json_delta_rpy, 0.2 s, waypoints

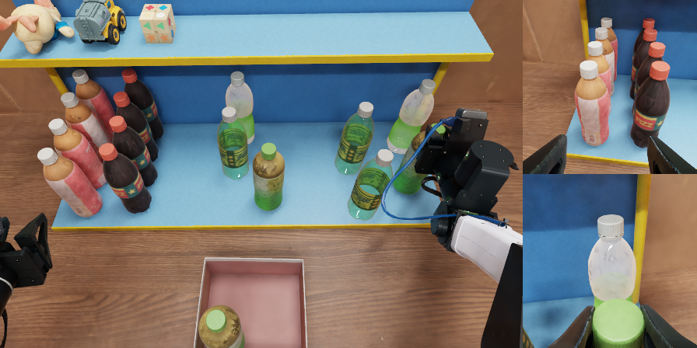R 479 -370 209, 98 -11 -19, -11 -99 -1, 29. L 261 331 276, 95 9 -29, 10 -100 0, 50. Camera 24 -21 741, 56 0 -83, -2 -100 -1

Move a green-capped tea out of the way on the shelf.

{"right": {"position": {"x": -16.2, "y": 2.5, "z": 34.6}, "rotation": {"roll": -0.6, "pitch": -2.3, "yaw": 0.9}, "grip": 0.00}}
